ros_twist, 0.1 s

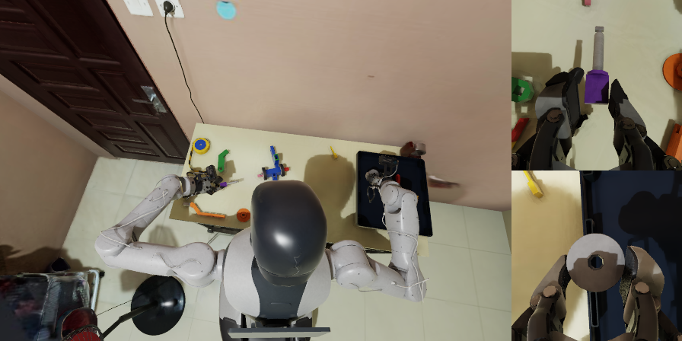R 385 -500 151, 63 -5 -77, -22 -97 -12, 52. L 361 232 107, 22 -80 -56, -95 -30 4, 24. Camera 26 56 1227, 34 1 -94, -1 -100 -1

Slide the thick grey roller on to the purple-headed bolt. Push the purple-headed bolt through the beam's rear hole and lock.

right_twist: {linear: {x: 0.043, y: 0.107, z: 0.073}, angular: {x: 0.26, y: 0.07, z: 0.08}}
right_gripper: {position: 0.010}
left_twist: {linear: {x: 0.108, y: -0.031, z: 0.045}, angular: {x: -0.14, y: 0.26, z: 0.61}}
left_gripper: {position: 0.000}
